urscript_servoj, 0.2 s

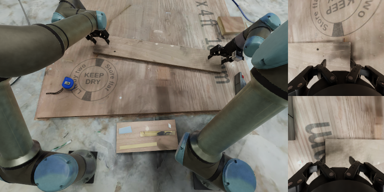R joints 60 -62 103 -125 -74 -21, 594 -405 26, 5 31 -95, 15 94 31, 88. L joints 84 -50 81 -119 -109 4, 703 282 25, -6 -30 -95, 15 94 -31, 87. Camera 73 12 750, 36 0 -93, 2 -100 1
servoj([1.0439, -1.0838, 1.7943, -2.1740, -1.2836, -0.3682]) # right
rq_move(0) # right
servoj([1.4710, -0.8792, 1.4089, -2.0844, -1.8953, 0.0734]) # left
rq_move(1) # left

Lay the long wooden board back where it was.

servoj([1.0407, -1.1229, 1.8266, -2.1685, -1.2825, -0.3747]) # right
servoj([1.4693, -0.9178, 1.4481, -2.0897, -1.8990, 0.0753]) # left
